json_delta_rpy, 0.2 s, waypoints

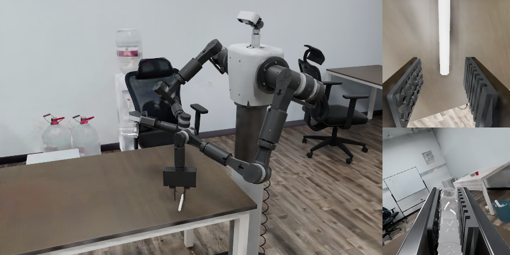R 586 -238 291, 84 -50 19, -40 -82 -41, 13. L 481 252 58, 0 0 -100, -90 43 0, 33. Camera 949 1675 939, -32 -88 -34, -94 34 0

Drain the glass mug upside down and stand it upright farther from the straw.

{"right": {"position": {"x": -19.1, "y": 2.0, "z": -52.7}, "rotation": {"roll": 23.8, "pitch": 19.5, "yaw": 1.0}, "grip": 0.00}, "left": {"position": {"x": -0.1, "y": 0.3, "z": 0.2}, "rotation": {"roll": 0.2, "pitch": 0.2, "yaw": -0.1}, "grip": 0.42}}
